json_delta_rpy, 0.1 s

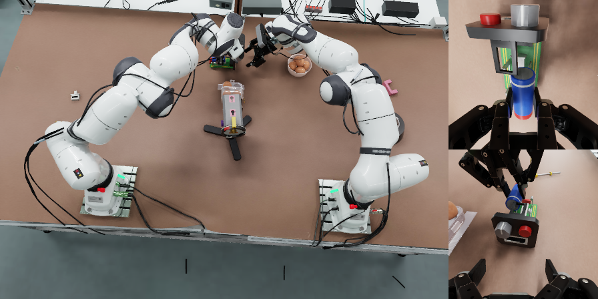R 681 -53 38, -11 74 -66, 99 15 0, 88. L 652 86 67, 22 21 -95, -97 0 -22, 30. Camera -302 10 1276, 36 1 -93, 6 -100 1

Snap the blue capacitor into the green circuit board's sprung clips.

{"left": {"position": {"x": -0.4, "y": 0.1, "z": 0.1}, "grip": 0.00}}
